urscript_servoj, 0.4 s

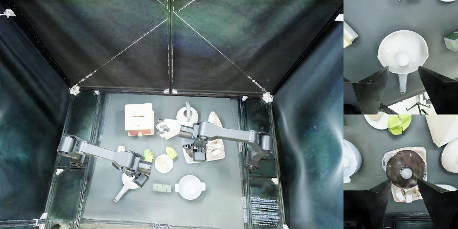R joints -11 96 85 -77 0 -11, 60 -159 144, 1 3 -100, 100 0 1, 46. L joints -12 99 75 -69 9 -65, -85 173 86, -15 9 -98, -58 -81 1, 52. Camera -262 -34 1329, 38 1 -92, 2 -100 0
servoj([-0.1928, 1.6792, 1.4778, -1.3381, -0.0008, -0.1970]) # right
rq_move(118) # right
servoj([-0.2011, 1.7359, 1.3098, -1.2013, 0.1610, -1.1385]) # left
rq_move(100) # left

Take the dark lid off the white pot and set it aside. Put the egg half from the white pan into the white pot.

servoj([-0.1983, 1.6867, 1.4638, -1.3304, 0.0020, -0.2022]) # right
rq_move(116) # right
servoj([-0.2071, 1.7566, 1.3034, -1.1951, 0.1749, -1.1589]) # left
rq_move(99) # left
